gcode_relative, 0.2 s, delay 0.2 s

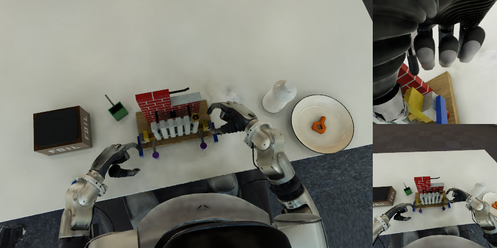R 267 -60 87, -6 71 -70, -100 -7 2, 42, tips -9 -64 139, -9 -120 138, 3 -76 82, 19 -75 79, 34 -83 75. L 183 151 61, -9 -70 -71, 99 -14 1, 47, tips -13 67 135, -14 128 132, 1 81 78, 15 83 79, 31 83 74. Camera 83 26 718, 28 -2 -96, -8 -100 0

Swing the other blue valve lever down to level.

T1 G91 G1 X0.0 Y0.0 Z0.0 A0.0 B0.0 C0.0 S39.9
T2 G91 G1 X1.3 Y0.4 Z1.1 A0.0 B0.0 C0.0 S44.4
